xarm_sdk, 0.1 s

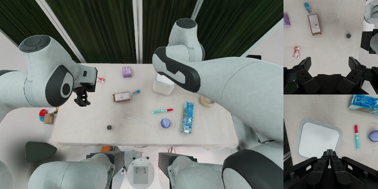R 506 -140 237, 0 0 -100, -100 0 0, 2. L 337 256 313, 2 -2 -100, -100 -3 -2, 85. Camera 109 2 873, 39 1 -92, 3 -100 0
right.set_servo_cartesian([506.2, -139.6, 237.1, 179.8, 0.0, -90.1])
right.set_gripper_position(16)
left.set_servo_cartesian([337.1, 255.6, 313.4, -179.0, -1.0, -88.2])
left.set_gripper_position(850)

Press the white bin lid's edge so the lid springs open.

right.set_servo_cartesian([508.3, -138.5, 236.2, 179.8, -0.2, -90.1])
right.set_gripper_position(0)
